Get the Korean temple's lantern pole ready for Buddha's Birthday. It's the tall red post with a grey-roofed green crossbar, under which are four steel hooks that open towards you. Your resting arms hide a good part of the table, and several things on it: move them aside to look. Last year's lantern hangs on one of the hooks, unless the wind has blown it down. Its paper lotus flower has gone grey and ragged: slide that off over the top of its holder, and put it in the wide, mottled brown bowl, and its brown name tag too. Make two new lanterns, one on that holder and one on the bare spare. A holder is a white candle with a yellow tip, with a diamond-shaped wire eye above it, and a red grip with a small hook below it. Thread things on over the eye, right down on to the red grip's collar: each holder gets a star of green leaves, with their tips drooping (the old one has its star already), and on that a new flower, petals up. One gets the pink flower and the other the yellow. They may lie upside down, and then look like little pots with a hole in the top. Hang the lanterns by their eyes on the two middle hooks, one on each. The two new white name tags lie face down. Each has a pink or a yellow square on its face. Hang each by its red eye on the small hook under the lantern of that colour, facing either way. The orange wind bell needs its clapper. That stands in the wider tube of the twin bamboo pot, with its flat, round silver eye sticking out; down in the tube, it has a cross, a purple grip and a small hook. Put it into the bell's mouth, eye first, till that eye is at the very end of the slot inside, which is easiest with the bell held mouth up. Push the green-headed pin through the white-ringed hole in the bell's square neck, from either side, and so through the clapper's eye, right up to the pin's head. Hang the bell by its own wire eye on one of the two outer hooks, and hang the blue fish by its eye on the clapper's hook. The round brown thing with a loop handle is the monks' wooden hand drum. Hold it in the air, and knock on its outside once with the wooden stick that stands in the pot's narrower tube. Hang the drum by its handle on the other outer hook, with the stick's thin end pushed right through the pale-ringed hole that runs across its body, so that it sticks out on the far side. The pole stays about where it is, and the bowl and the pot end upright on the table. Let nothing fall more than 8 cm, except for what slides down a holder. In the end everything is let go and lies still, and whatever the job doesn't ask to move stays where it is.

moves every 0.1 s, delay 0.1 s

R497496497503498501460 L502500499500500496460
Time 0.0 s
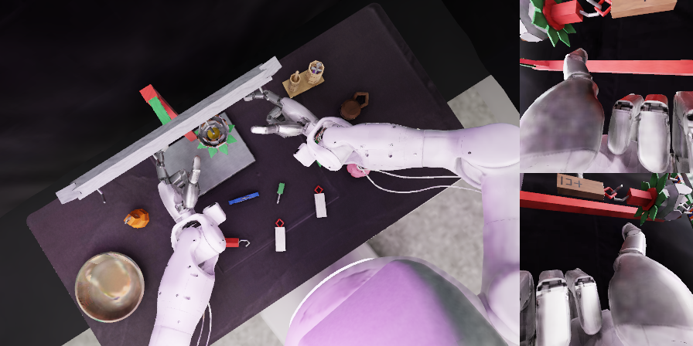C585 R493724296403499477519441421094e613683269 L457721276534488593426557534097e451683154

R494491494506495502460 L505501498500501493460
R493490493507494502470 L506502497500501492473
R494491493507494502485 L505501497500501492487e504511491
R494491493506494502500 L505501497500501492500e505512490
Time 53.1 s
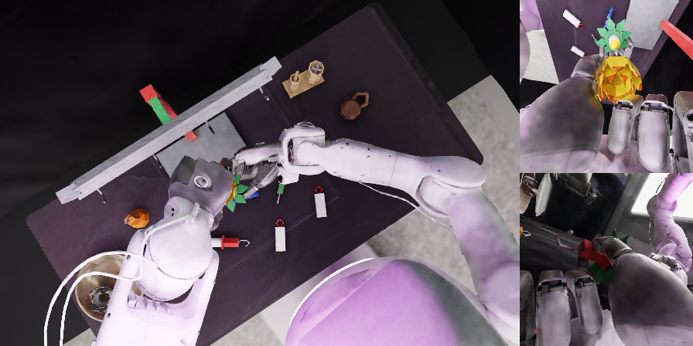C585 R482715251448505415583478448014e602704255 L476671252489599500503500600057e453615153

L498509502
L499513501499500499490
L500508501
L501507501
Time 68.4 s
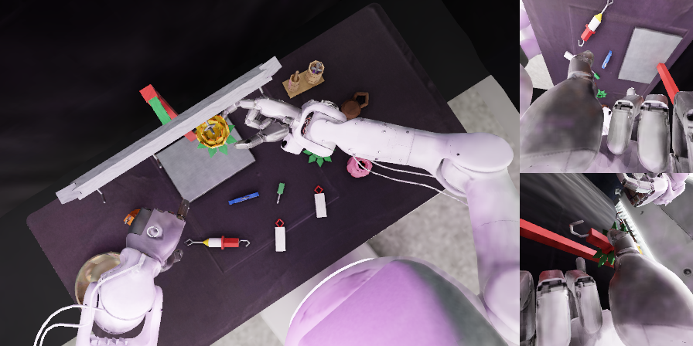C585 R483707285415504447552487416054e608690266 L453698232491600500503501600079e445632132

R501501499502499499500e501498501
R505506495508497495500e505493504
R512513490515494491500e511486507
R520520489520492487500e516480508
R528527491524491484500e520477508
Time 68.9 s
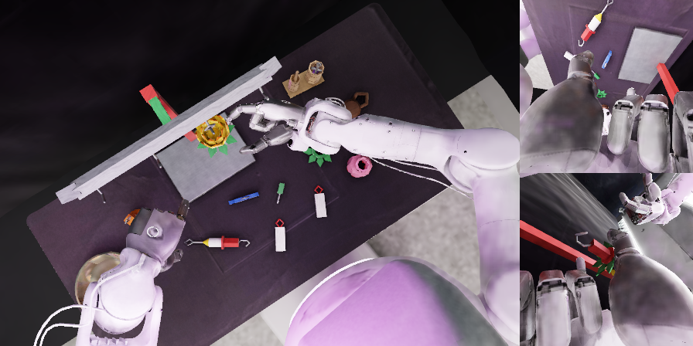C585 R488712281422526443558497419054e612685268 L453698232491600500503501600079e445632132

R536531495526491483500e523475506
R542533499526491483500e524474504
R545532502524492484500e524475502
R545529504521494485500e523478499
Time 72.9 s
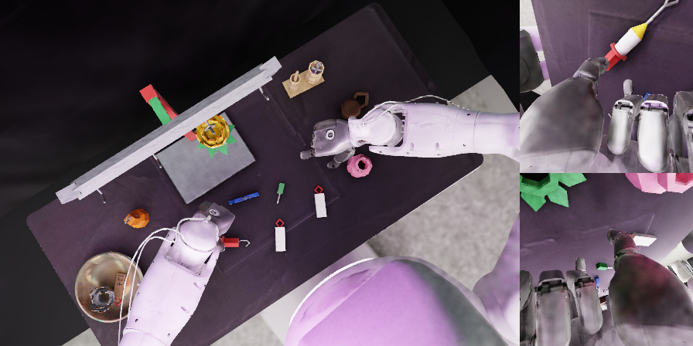C585 R540755277496599487594499465054e627660271 L475751223492591459511542590038e447645165

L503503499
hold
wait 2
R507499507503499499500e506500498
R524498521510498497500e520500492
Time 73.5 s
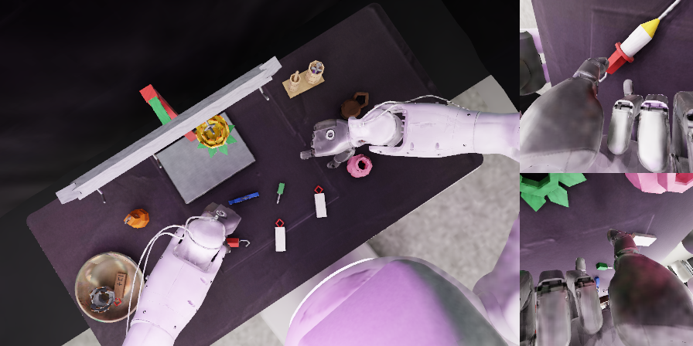C585 R541755278497599489594499466054e629660270 L476752223492591458511542590038e447647168

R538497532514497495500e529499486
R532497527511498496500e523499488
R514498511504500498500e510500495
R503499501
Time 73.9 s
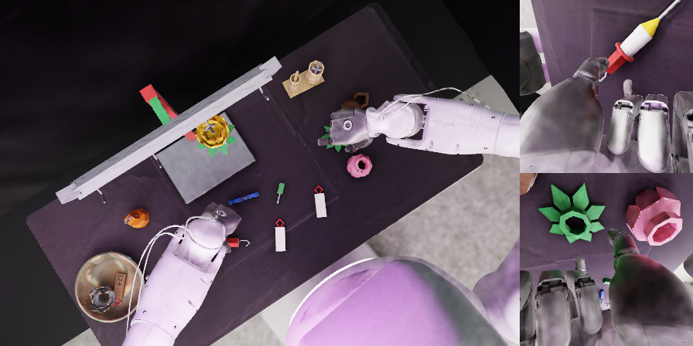C585 R552754288502600504595499468054e636660267 L476752223492591458511542590038e447647168

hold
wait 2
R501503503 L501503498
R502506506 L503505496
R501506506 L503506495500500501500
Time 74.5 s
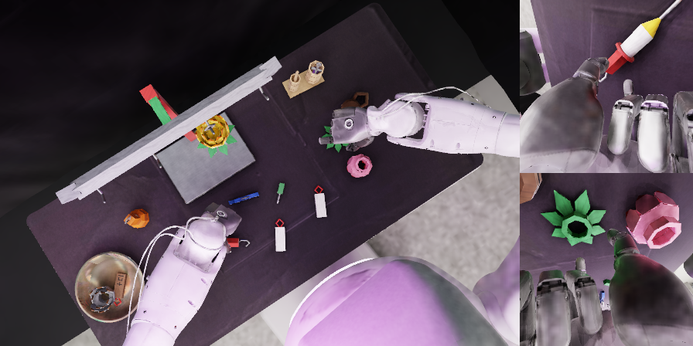C585 R553755289502600503595499468054e636660267 L477753222493591458511542590037e447647168

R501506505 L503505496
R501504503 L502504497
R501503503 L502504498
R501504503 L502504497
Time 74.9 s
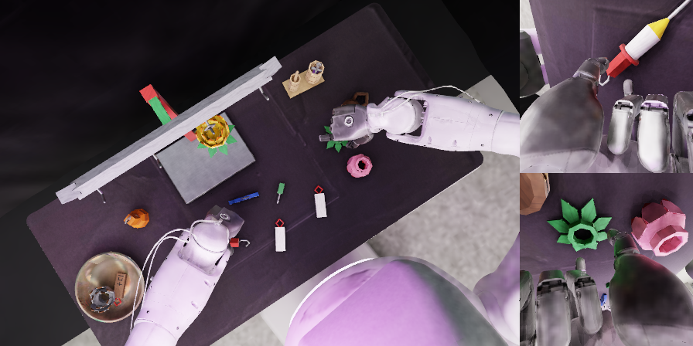C585 R553757291502600503595499468054e635661268 L478755221492591459511542590037e447648168

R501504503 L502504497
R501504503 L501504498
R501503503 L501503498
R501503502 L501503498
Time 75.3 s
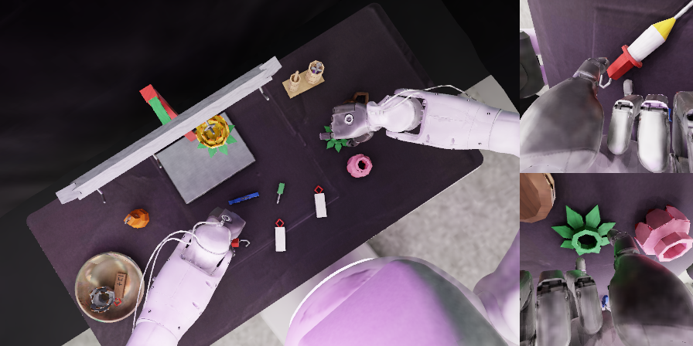C585 R554758293502600503595499468054e634661268 L479756220492591458511542590037e447649168

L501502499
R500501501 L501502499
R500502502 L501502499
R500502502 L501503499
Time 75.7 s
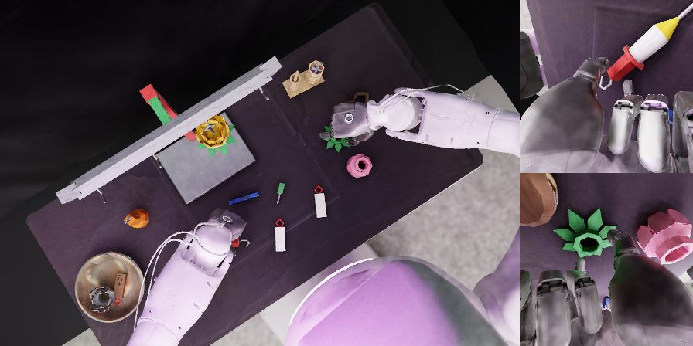C585 R554759293502600503595499468054e633661268 L479757219492591458511542590037e447650168

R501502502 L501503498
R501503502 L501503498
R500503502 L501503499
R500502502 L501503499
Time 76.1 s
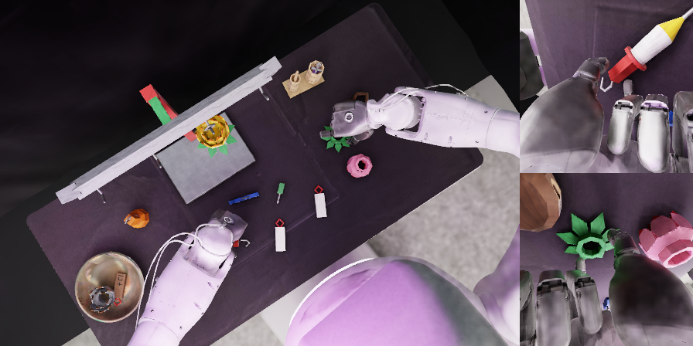C585 R554760294502600503595499468054e633662269 L480759219492591458511542590037e447650168

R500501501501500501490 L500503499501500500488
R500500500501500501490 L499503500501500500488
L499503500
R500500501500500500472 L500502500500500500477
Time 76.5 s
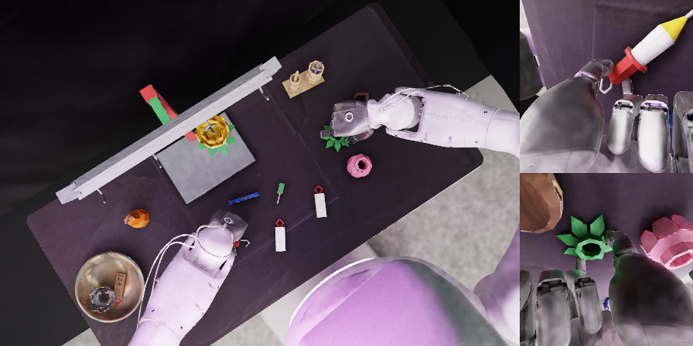C585 R554760294502600504595500468046e633662269 L480760219492591459511541590024e447651168

R500500501500500500472 L500500500500500500476
R501501500500500500484 L500500500500500500488
R500501500500500500484 L500500500500500500488
R500500500500500500484 L499500500500500500488
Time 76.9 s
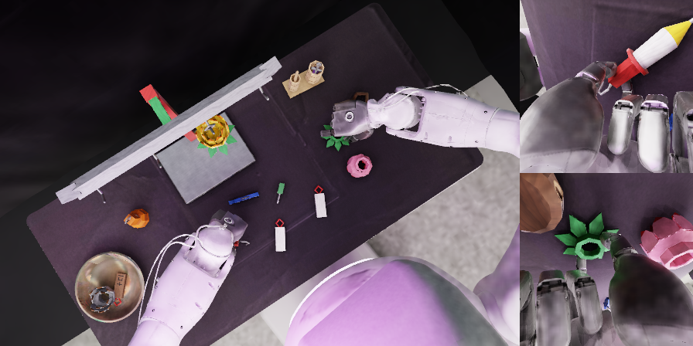C585 R554760295501600504595500468036e633662269 L480760218492591459511541590014e447650167

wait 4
L500491500
L500482500
L500480500
L500480500
L500489500
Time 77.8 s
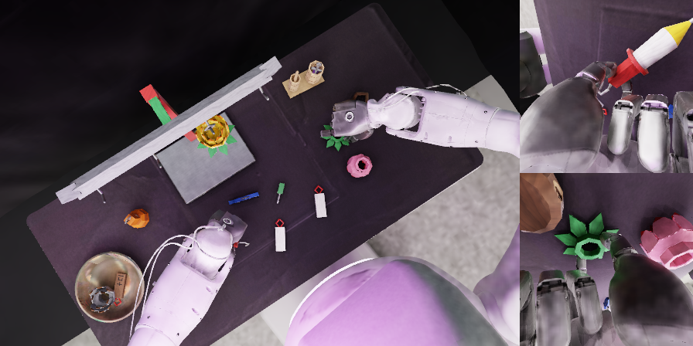C585 R554760295501600504595500468036e633662269 L480752218492591459511541590014e446647165

L500498500
hold
hold
L502498499500498498490e499500498
L507494500500493492490e497501491
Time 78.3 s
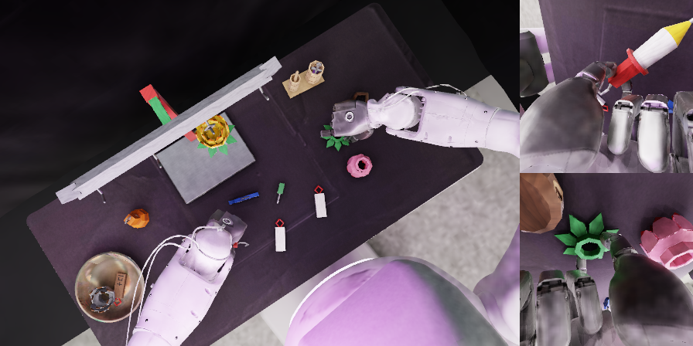C585 R554760295501600504595500468036e633662269 L480751218494591459510541590014e446646163

L513488502502487484490e495503483
L516482506504483477490e493504475
L514473511505479473490e493505470
L508465517508476472490e494505466
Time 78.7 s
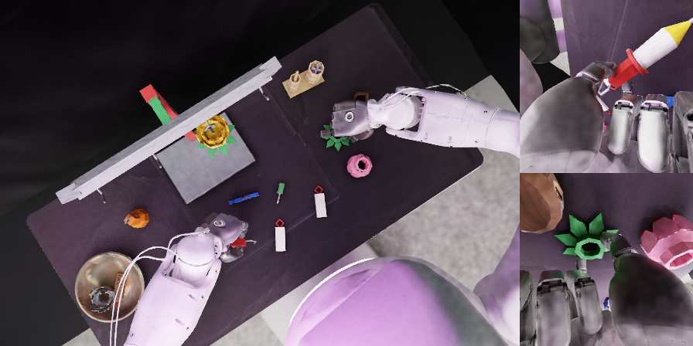C585 R554760295501600504595500468036e633662269 L487743221534588467499535594014e444647154

L499460522511475472490e496505465
L490457522512475474490e498504465
L481457521512476478490e500503467
L477461517511479482490e501503472
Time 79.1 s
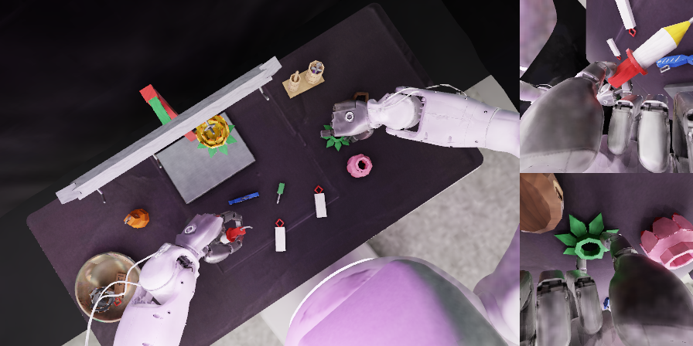C585 R554760295501600504595500468036e633662269 L485725231572569502475523594014e443649140

L479470512509484487490e501502479
L486483506506491492490e501501489
L495494502502497497490e500501496
hold
